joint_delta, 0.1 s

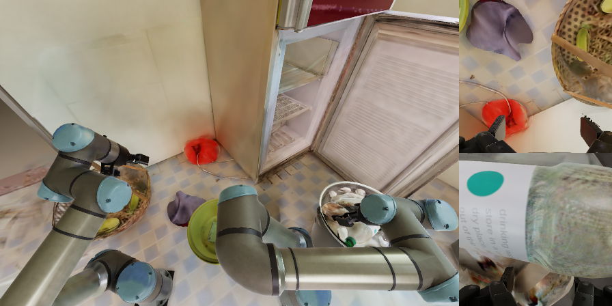R joints 2 -127 123 -72 -66 -123, 248 -471 269, 40 26 -88, -54 84 0, 63. L joints 73 -126 112 -103 -81 -16, 375 380 421, 48 3 -88, -4 100 1, 88. Camera -86 -47 967, 69 5 -72, 4 -100 -2

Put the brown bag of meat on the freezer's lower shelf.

R501500500500499501460
